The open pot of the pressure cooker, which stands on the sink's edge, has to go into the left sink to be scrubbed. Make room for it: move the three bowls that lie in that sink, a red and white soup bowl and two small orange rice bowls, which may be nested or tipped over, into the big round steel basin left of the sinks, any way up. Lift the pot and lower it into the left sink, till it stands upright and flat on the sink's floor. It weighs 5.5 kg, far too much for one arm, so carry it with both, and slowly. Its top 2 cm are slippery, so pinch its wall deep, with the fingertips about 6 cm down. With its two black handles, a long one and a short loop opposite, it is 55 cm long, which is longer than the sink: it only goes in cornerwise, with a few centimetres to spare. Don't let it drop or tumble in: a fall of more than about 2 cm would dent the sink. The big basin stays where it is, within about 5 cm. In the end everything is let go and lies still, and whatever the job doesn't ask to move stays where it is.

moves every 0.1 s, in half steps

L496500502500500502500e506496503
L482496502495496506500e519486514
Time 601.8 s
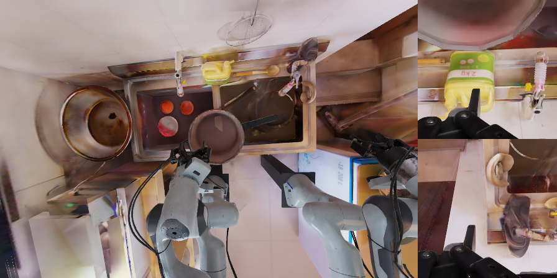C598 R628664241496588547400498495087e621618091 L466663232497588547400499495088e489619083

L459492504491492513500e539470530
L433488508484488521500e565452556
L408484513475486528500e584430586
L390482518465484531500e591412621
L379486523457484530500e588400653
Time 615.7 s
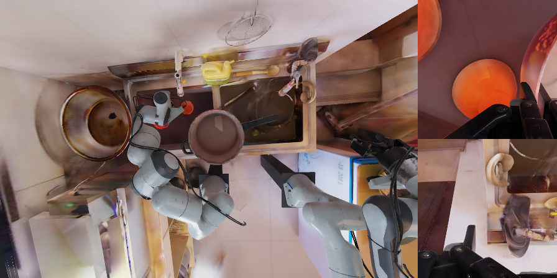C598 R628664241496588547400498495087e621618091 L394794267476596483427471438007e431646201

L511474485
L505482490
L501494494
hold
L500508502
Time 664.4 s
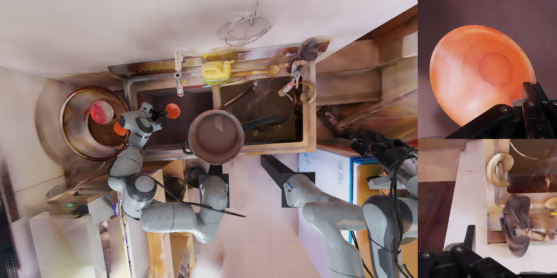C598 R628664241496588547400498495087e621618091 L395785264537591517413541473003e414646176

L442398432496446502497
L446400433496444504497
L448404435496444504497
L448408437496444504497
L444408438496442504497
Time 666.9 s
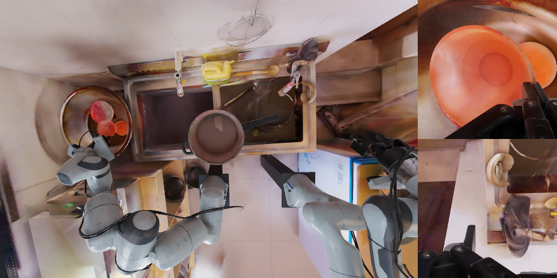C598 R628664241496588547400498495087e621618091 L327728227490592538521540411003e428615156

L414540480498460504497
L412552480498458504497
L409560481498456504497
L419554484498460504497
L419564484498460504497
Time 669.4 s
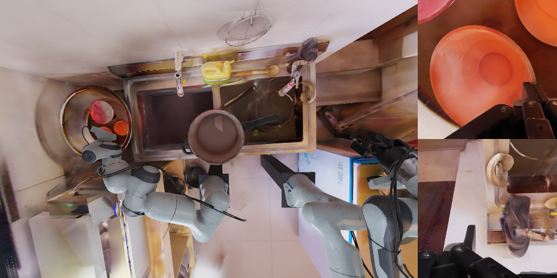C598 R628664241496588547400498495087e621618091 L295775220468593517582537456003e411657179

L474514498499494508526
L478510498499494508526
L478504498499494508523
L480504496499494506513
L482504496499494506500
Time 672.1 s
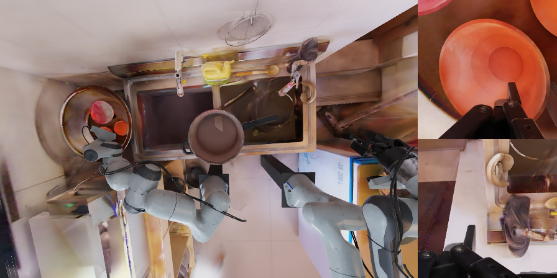C598 R628664241496588547400498495087e621618091 L292776220464592516582540458029e411661180

L525422490498506500500
L537388487498510500500
L557362491496520500500
L574350499494530497500
L593354513492540497500
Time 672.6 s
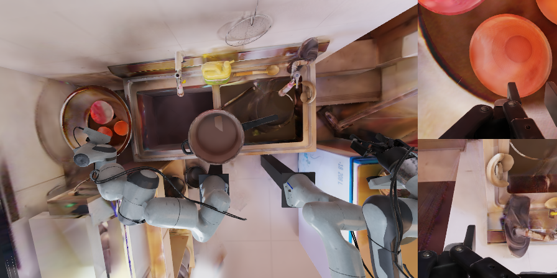C598 R628664241496588547400498495087e621618091 L295755220462591518577541451029e416643178

L606364522488548497500
L612380529486554497506
L611392533486558497506
L607398534486558497506
L603402534486560497500
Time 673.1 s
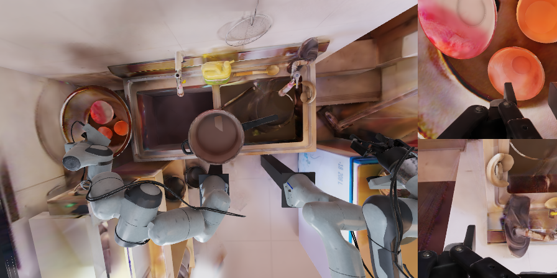C598 R628664241496588547400498495087e621618091 L308734227466591522559539430035e426624174

L599404531486560497500
L596404529486558497500
L594410525488558499505
L594414525488558499505
L596424523488558499500
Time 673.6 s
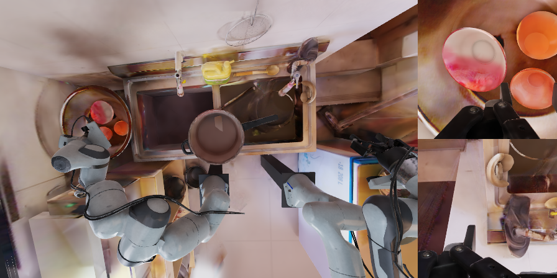C598 R628664241496588547400498495087e621618091 L325715236474593526528533410042e437610169

L598430521486558499500
L599438517488558499500
L597444515488556501500
L574460507490544499500
L576466505490544499500
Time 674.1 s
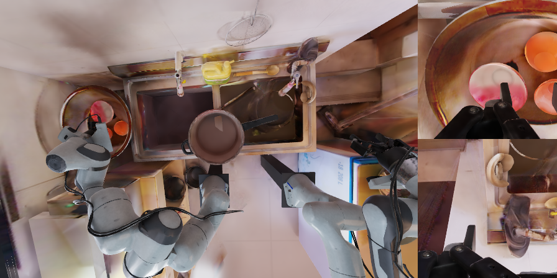C598 R628664241496588547400498495087e621618091 L340704241480594527498527404042e447603165

L580468506490546499500
L566476504492538499500
L574474505492540499500
L582472506492546499500
L568478502492538499500
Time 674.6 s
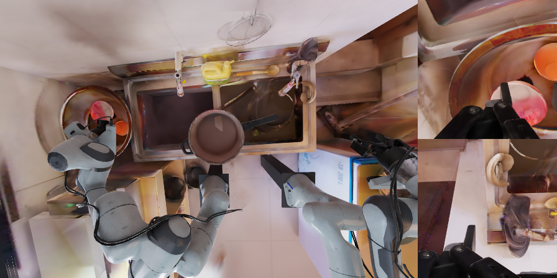C598 R628664241496588547400498495087e621618091 L352700243485596526474521406042e454599163

L576478503492540499500
L584480504492544499500
L570486503494538499500
L578486503494540499505
L586488502492544499505
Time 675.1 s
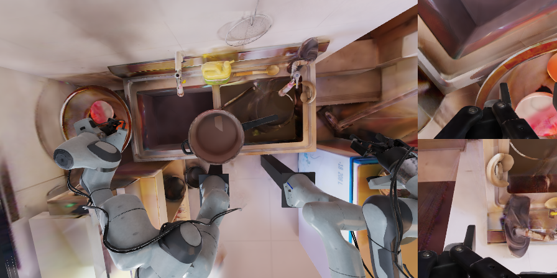C598 R628664241496588547400498495087e621618091 L364698245489597523453516413045e461596161

L574490501494538497500
L582490504494540497500
L590492504494544497500
L578492505496538498500
L588492506496540498500
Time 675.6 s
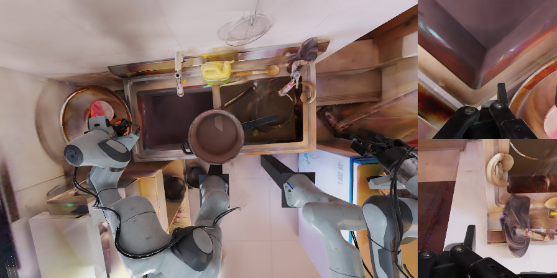C598 R628664241496588547400498495087e621618091 L377698245492598520434510425047e468594159

L594492507494544497500
L582494506496538496500
L588492508496540496500
L594492507496544496500
L582492508496538496500
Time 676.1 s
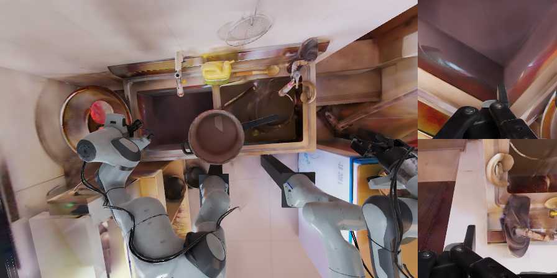C598 R628664241496588547400498495087e621618091 L391699245495599516419505442047e475593157

L589492510496540496500
L596492509496544496500
L581492510498538496500
L590492508496540496500
L596492509496544496500
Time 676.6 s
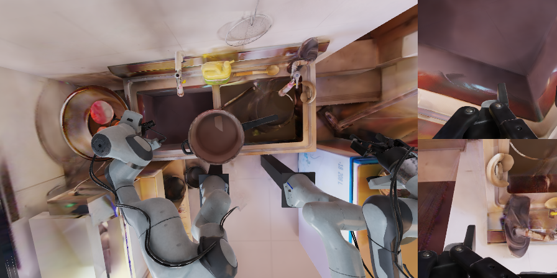C598 R628664241496588547400498495087e621618091 L403699246497599512408502460047e481592155

L584492508497538494500
L589492510497540494500
L596492509496544496500
L581492510497538494500
L590492508497540494500
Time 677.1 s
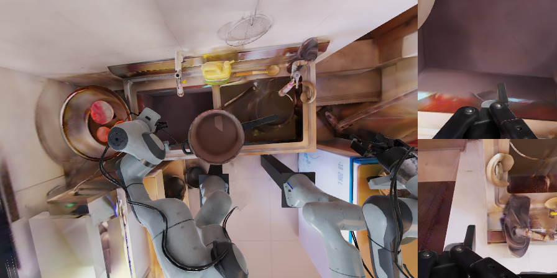C598 R628664241496588547400498495087e621618091 L417700247498600508402499482047e487592153

L596490509495544493500e543502488
L582490508497538494500e537502489
L589490510497540494500
L594492507494544495500
L582492508497538494500
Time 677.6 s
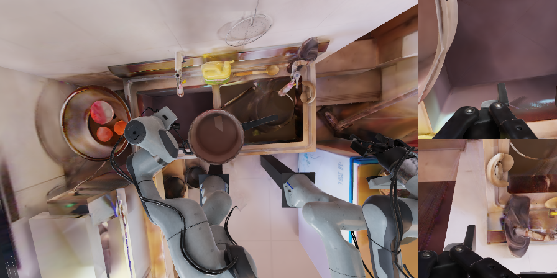C598 R628664241496588547400498495087e621618091 L432700248497600502400497508047e493592151

L592492509497540494500
L596492509495544493500
L584492508495538491500
L584490508495536493500
L576490507497534494500
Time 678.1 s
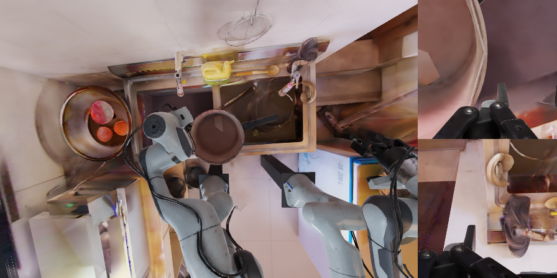C598 R628664241496588547400498495087e621618091 L445701249496600499404497529047e497592148

L570492507497532494500
L564492506497530492500
L552492505497524492500
L546490504497520492500
L542490506497518492500
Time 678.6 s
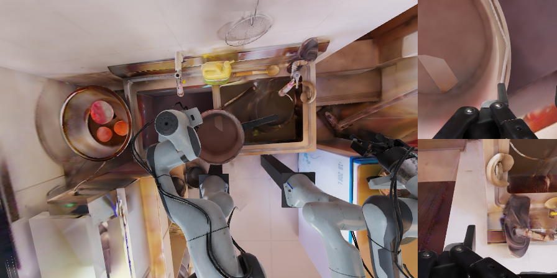C598 R628664241496588547400498495087e621618091 L452701249495600497409497541047e499593147

L542490506497516492500
L542490506497516492500
L540490506497516492500
L540490506499518492500
L534488505499514492500
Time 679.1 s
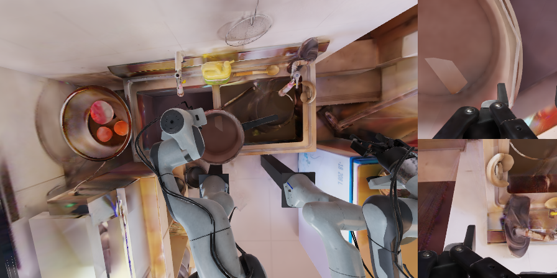C598 R628664241496588547400498495087e621618091 L456701249495600496412498547047e499593146

L530488505499512492500
L524488504499508492500
L522490504499508492500
L522490504499508492500
L522490504499506492500
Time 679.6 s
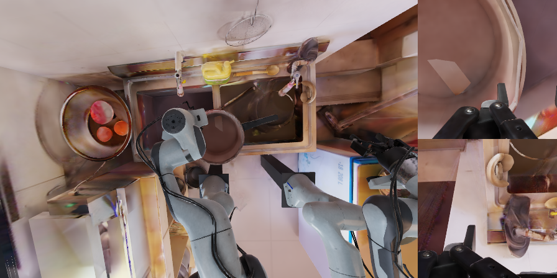C598 R628664241496588547400498495087e621618091 L457701249495600496413498549047e499593146

L520490506501504492500
L515490507501502494500
L509492507
L505496507
L504498504
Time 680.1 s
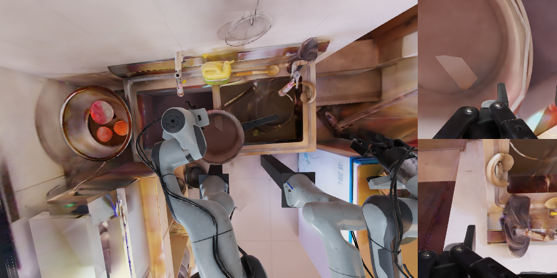C598 R628664241496588547400498495087e621618091 L459700249498600496414500551047e500593146

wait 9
R498500502e502498502
R489502505498502502500e507494507
R477504510496504504500e515486513
R458508514493506507500e526478525
R440512522489508509500e535466535
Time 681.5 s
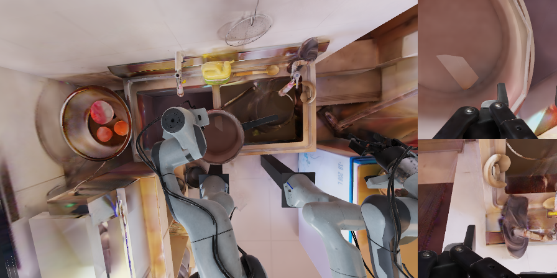C598 R626664241495589546400496497087e623617093 L460700250498600495414501550047e500593146

R423514527487512511500e543456550
R409518532483514510500e546448565
R396520534481516510500e547440577
R386524533479518510500e546436589
R377528531477520508500e541434598
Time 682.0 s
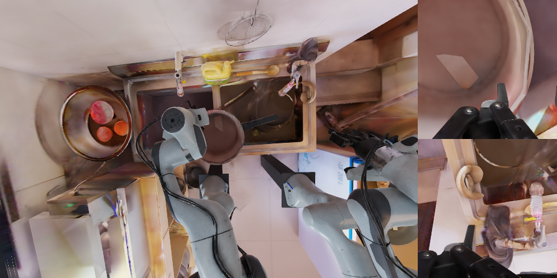C598 R608668245491592538401488506087e631610102 L460700250498600496414501551047e500593146

R365534525477522506500e534436608
R356538517478522504500e525436615
R347542508478524502500e515440618
R339544499478524500500e502444623
R336548489478524498500e490448624
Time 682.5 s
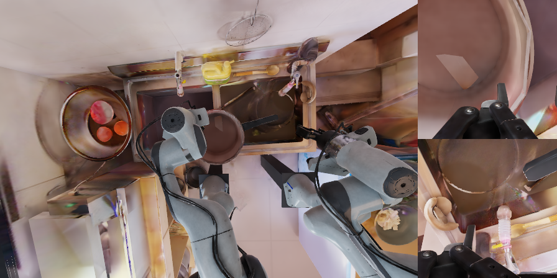C598 R583674246490595528403485518087e636601117 L460700250498600496414501550047e500593146

R335550478480526496500e478452623
R336554466482526494500e467458619
R341556457483526492500e455464612
R346558445485524493500e448470604
R355558438487524491500e441476593
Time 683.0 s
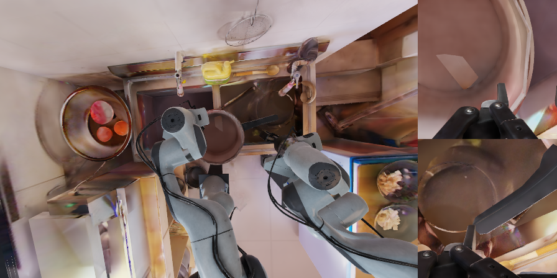C598 R549685236495598518407489534087e632594137 L460700250498600496414501550047e500593146

R366556433491522489500e436482582
R378554430493522489500e433488572
R392550430495520489500e434492562
R408546433497518490500e439494552
R423542441497516490500e444498543
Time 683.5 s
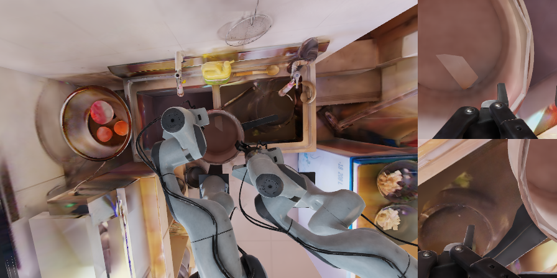C598 R527695221501599514411494544087e622592149 L460700250498600496413501550047e500593146

R436534450499514492500e449500533
R453526461499512492500e458500524
R470518475501508494500e470500517
R485510489500506496500e481500510
R494504497502504496500
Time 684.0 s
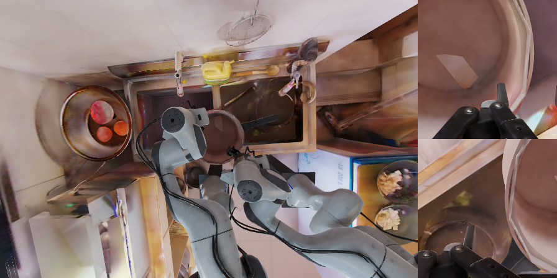C598 R520699214504599513412497548087e616591152 L460700250498600496413501550047e500593146

hold
hold
hold
hold
R498514500 L498516500
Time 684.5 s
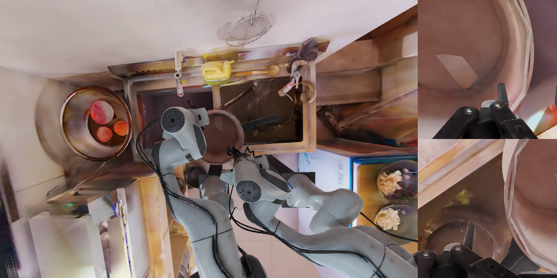C598 R520699215504599514413497549087e615591153 L460700250498600496413501550047e499593146

R498530500 L498532502
R496554500 L496558502
R494574499 L494580499
R494590499500500502484 L492594495
R498598498500500502484 L495600493
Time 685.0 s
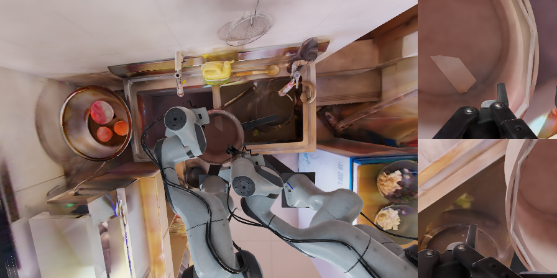C598 R519709215507599513413499550079e610592155 L459710251499600496413501550047e495592151

R500594498500500504471 L495594493
R502582500500500504481 L497584494
R502566502502500504484 L496570496
R504552504502500504481 L496558496
R504542504502500504490 L494548495
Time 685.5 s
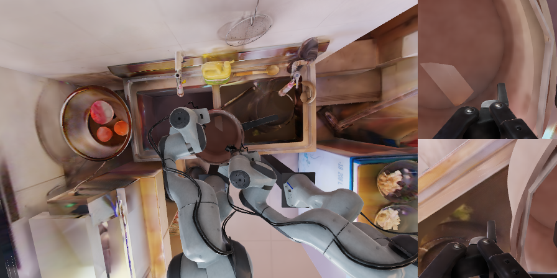C598 R518722214507599513413500550050e603593160 L460723251500600495413502550047e488593158

R506534505502500504491 L495540493
R506528505 L495534491
R508518505 L495524491
R508518505 L495522491
R508518505 L495522491
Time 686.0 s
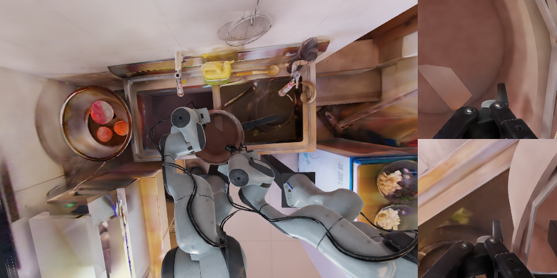C598 R518726214507599513413500549045e601594161 L459728251500600495413502550047e485593161

R508516505 L495520489
R508518505 L495522489
R508520505 L495524489
R508516505 L495520489
R510512505 L495516489
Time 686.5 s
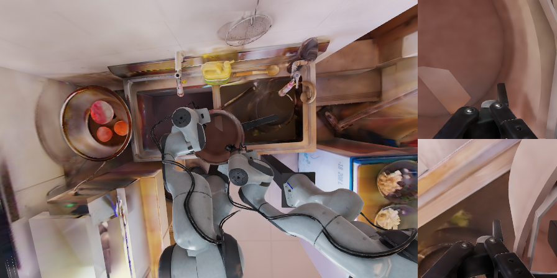C598 R518728214507599513413500549045e599594162 L459730251500600495413502550047e483593162

R509508507 L495510489
R509506507 L495508489
R509504507 L497506490
R508504505 L497502492
R510504505 L498500496
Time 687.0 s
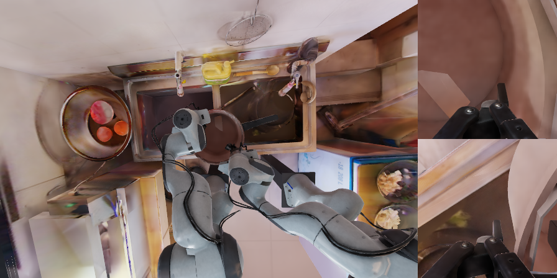C598 R518729214506599513413499550045e599595162 L459732251499600496414501550047e483593163

R508502503 L498498496
R504498500 L498498496
R502494498 L498498496
R500494498 L498498496
R500494498 L498498496
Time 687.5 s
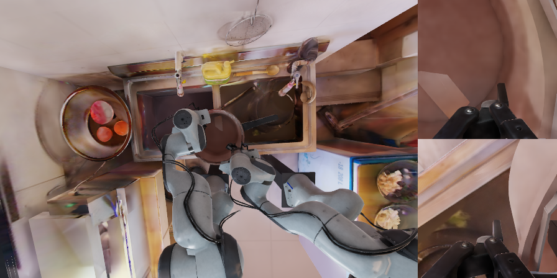C598 R519730215505599513413498550045e600594162 L459732250498600496414501550047e483593162

R502496498
hold
hold
hold
R500506498500500500492 L500496502500502500492
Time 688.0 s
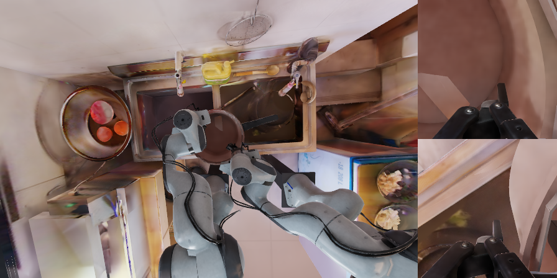C598 R519729215505599513413498550044e600594162 L459732250498600496414501550045e483593162

R498512500500500500492 L500496502500502500492
R498512500500500500485 L500496502500502500484
R496510500500500500491 L500496502500502500490
R496508502500500500493 L502498502500502500493
R494508501
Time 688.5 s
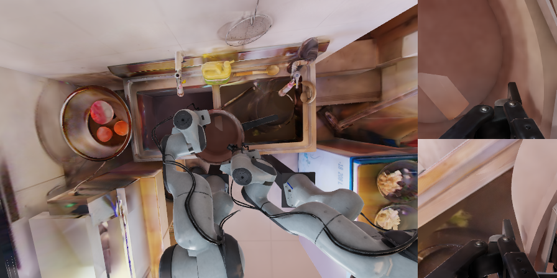C598 R520730214505599514413498549028e600594162 L459731250498600496414500550028e483593162

R494508501
R494508501
R494508501
R496506502
R496506502
R496502502
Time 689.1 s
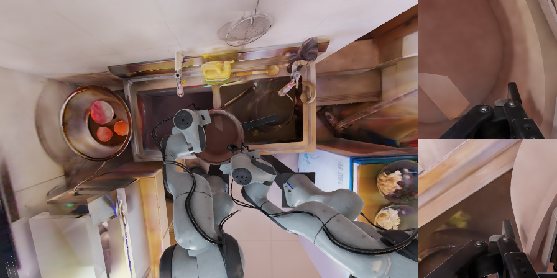C598 R520730214505599514413498549028e600594162 L459731250498600496414500551028e483593162

R496502502500502500472 L500498500500500498472
R498502502500502500472 L500498500500500498472
R498502502500502500476 L500498500500500498476
R498502502500500500485 L500498500500498498486
R498502502500500500492 L498498502500498500492
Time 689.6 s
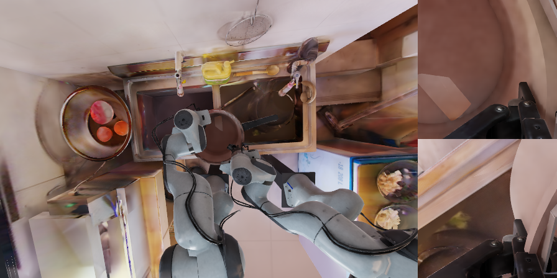C598 R519730214505599514414497550008e600594162 L459731250498600496414500551009e483593162

R498502502500498500492 L498498502500498500492
R498502502500498500492 L498498502500498500492
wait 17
R496496502 L495496508
R494490503502500502492 L493494509504500502492
R494490503 L493494511
R494490503 L493494511
R494490503 L493494511
R494490503 L493494511
R494490503 L493494511
R494490503 L493494511
R494490503 L495494512
R494490503 L495494512
R496490504 L495494512
R496490504 L495494510
R496490502 L497494510
R496490502 L497494510
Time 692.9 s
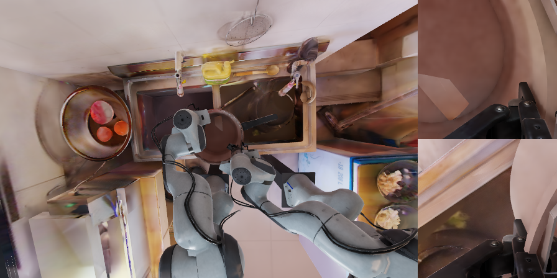C598 R519730215505599514414497551008e599595163 L459731250498600496413500550009e483593162

R498490502 L497494508
R500500500500500500492 L500500500500500500492
R500500500 L500500500
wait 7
L500498500e502500500
L500494500e502500498
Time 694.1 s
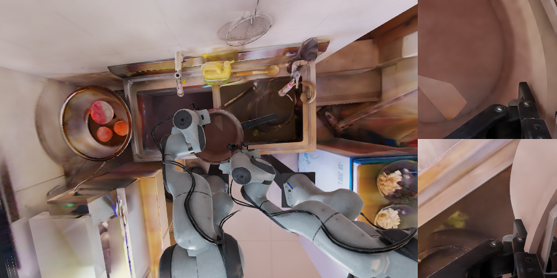C598 R519730215505599514414497551008e599595163 L458731250497600496414500550009e483593162

L500494500e504500496
L502494500e504500496
L502494500
L502494500
L502494498
L502494498
L502494498
L502494498
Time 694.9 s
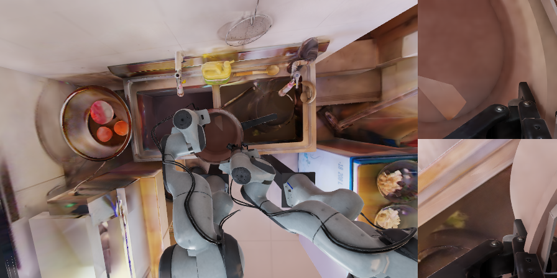C598 R519730215505599514414497551008e599595163 L458731251497600496414500550009e483593162

L502494498
L502494498
L502494498
L502494498
L502494498
L502494498
L502494498
R502498498e502500498 L502494498
R502494498e504498496 L502494498
R502494498e504498496 L502494498
R502494498e504498496 L502494498
R502494498 L502494498
R502494498 L502494498
R502494498 L502494498
R502494498 L502494498
R502494498 L502494498
R502494498 L502494498
R502494498 L502494498
R502494498 L502494498
R502494498 L502494498
R502494498 L502494498
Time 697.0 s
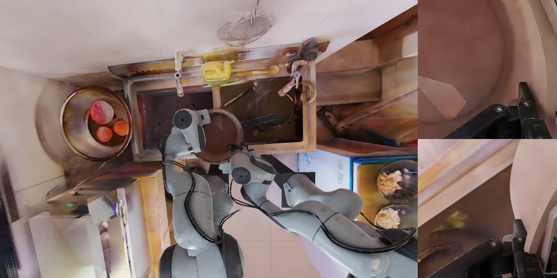C598 R519730215505599514414497551008e599595163 L458731251497600496414500550009e483593162

R502494498 L502494498
R502494498 L502494498
R502494498 L502494498
R498492502 L500492502
R496490504502500502492 L498492504502500502491
R496490504 L498492504
R496490504 L496492504
R496490504 L496492504
R496490504 L496492504
R496490504 L496492504
R496490504 L496492504
R496490504 L496492504
R496490504 L496492504
R496490504 L496492504
R496490504 L496492504
R496490504 L496492504
R496490504 L496492504
R496490504 L496492504
R496490504 L496492504
R496490504 L496492504
R496490504 L496492504
R496490504 L496492504
R496490504 L496492504
R496490504 L496492504
R496490504 L496492504
R496490504 L496492504
R496490504 L496492504
R496490504 L496492504
R496490504 L496492504
R496490504 L496492504
R496490504 L496492504
R496488504 L496490504
R496486504 L498488504
R496484502 L498484504
R496480502 L498482504
R496478502 L498480504
R496476502 L498476504
R496474502 L498474504
R498470502 L498472502
R498468502 L498468502
R498466500 L498466502
R498464500500500500492 L498464500500500500492
R500500500 L500500500
hold
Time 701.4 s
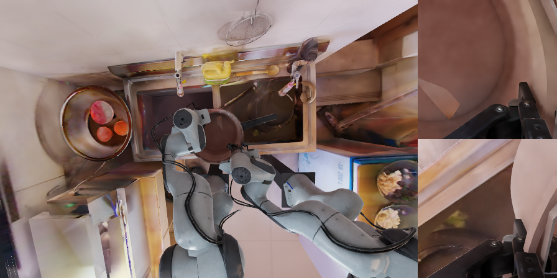C598 R519730215505599514414497551007e599595163 L458730251497600496414500550009e483593162

R500510502 L500510502
R498520502 L500510502
R498530502 L500510502
R496540504 L500510502
R496526504e481508512 L500510502
R496504504e496502504 L500510502
R496490504e504498498 L500510500
R496490504e504498498 L500510502
R496490504 L500510502
R496490504 L500510502
R496490504 L500510500
R496490504 L500510502
R496490504 L500510500
R496490504 L500510500
R496490504 L500510502
R496490504 L500510500
R496490504 L500510500
R496490504 L500510500
R496490504 L500510500
R496490504 L500510500
R496490504 L500510500
R496490504 L500506502e494500503
R496490504 L500500502e500500500
R496490504 L498496502e502500498
R496490504 L498496502e502500498
R496490504 L498496502
